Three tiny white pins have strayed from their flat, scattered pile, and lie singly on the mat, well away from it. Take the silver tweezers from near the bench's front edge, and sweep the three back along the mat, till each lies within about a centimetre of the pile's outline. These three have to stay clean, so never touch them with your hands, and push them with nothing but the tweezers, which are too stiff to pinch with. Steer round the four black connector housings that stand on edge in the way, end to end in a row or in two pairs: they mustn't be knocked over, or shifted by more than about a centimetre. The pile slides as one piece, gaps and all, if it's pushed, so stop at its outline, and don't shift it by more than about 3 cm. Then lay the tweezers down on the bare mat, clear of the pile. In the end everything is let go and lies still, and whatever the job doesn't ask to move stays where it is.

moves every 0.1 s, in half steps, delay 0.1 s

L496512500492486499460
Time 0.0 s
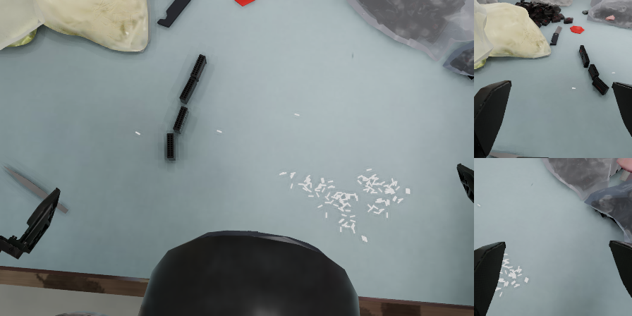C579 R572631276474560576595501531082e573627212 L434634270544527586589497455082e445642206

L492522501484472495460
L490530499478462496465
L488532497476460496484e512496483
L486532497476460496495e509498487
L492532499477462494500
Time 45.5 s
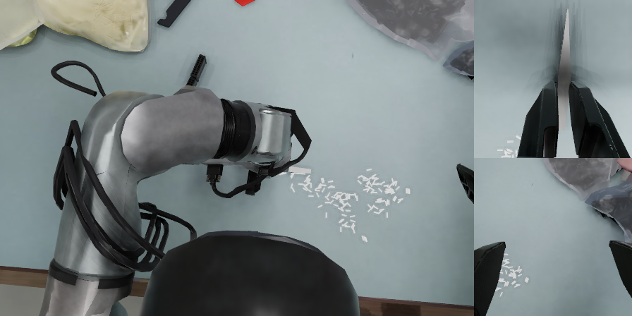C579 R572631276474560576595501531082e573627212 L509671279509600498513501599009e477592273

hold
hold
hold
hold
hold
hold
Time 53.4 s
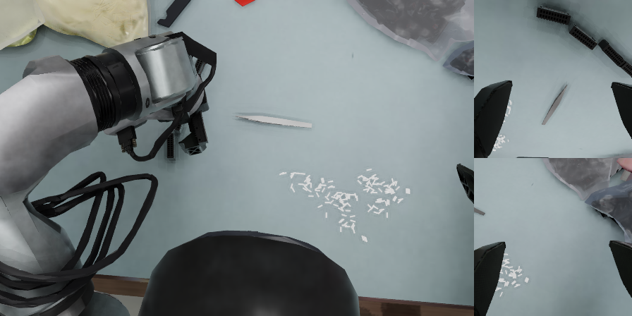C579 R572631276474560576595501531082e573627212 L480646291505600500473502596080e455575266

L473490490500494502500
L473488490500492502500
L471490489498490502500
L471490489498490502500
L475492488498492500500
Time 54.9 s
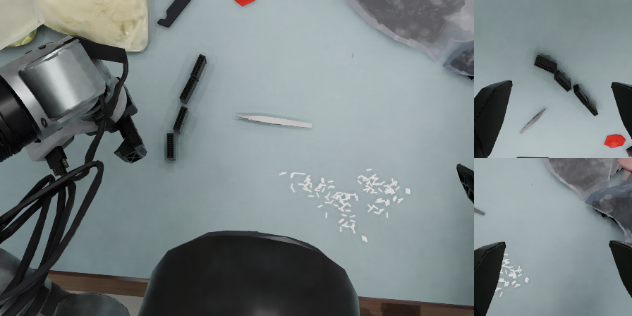C579 R572631276474560576595501531082e573627212 L461640287502600501452501588080e439574257

L481494492
L483494494498496502500
L483494494
L485494493500496502500
L487496493
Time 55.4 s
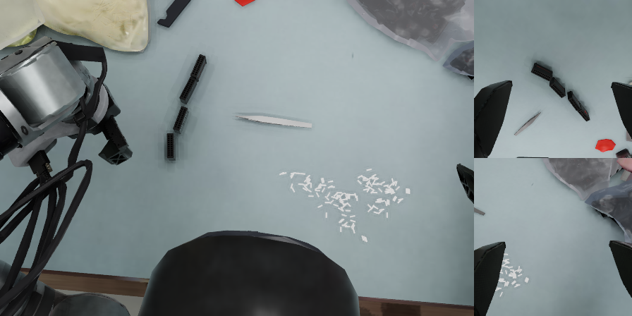C579 R572631276474560576595501531082e573627212 L456638286502600500448501585080e436574254

L489496495498496502500
L489496495
L492496497
L492496499500498500500
L492498497
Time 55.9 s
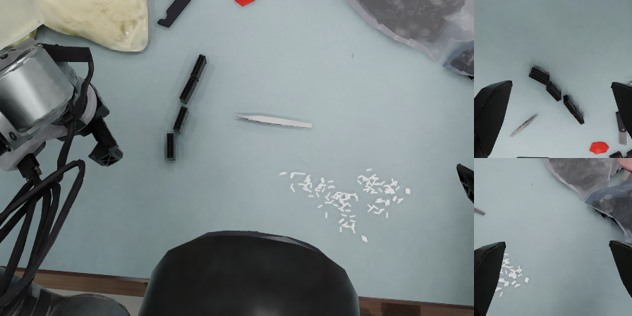C579 R572631276474560576595501531082e573627212 L454638285501600500445501584080e435575252

L492496497500498502500
L492496497
L493496495498498502500
L491498495
L491498495500498500500
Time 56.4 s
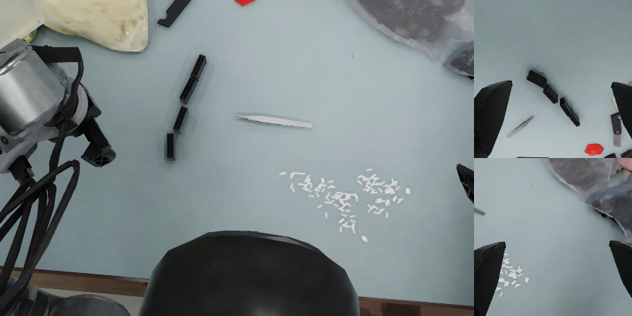C579 R572631276474560576595501531082e573627212 L451637284500600500443501582080e434575251

L492496497
L494498497
hold
hold
hold
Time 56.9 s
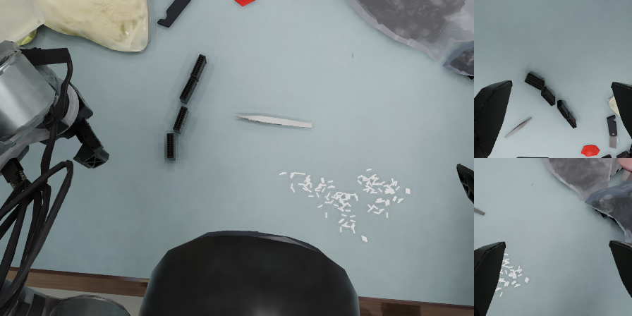C579 R572631276474560576595501531082e573627212 L450637284501600500442500581080e433575250

L504498500
hold
hold
hold
hold
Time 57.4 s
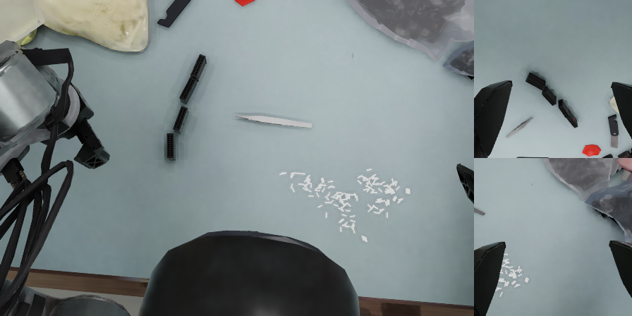C579 R572631276474560576595501531082e573627212 L450636284501600500443500582080e433575250

hold
hold
hold
hold
hold
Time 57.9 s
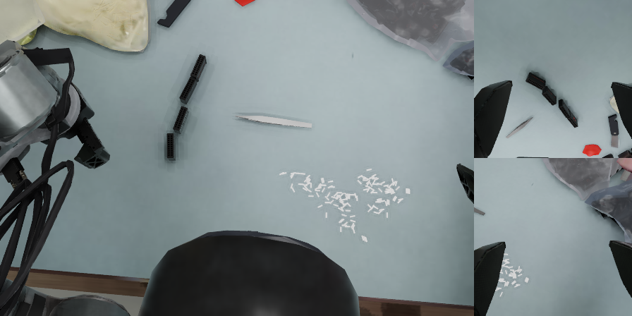C579 R572631276474560576595501531082e573627212 L450636284501600500443500582080e433575250

hold
hold
hold
hold
hold
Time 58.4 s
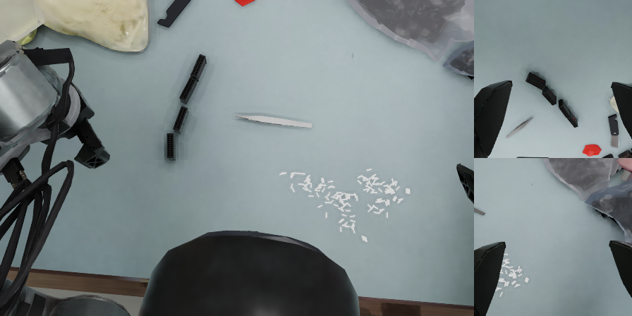C579 R572631276474560576595501531082e573627212 L450636284501600500443500582080e433575250

hold
hold
hold
hold
hold
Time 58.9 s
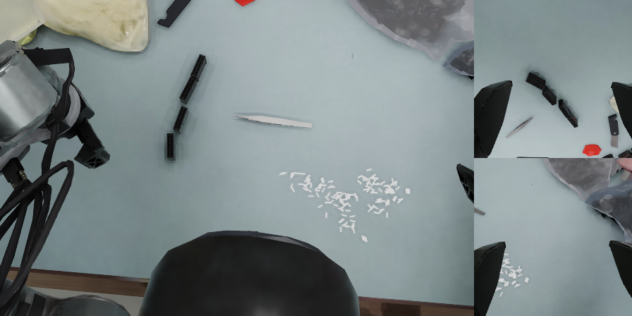C579 R572631276474560576595501531082e573627212 L450636284501600500443500582080e433575250

done
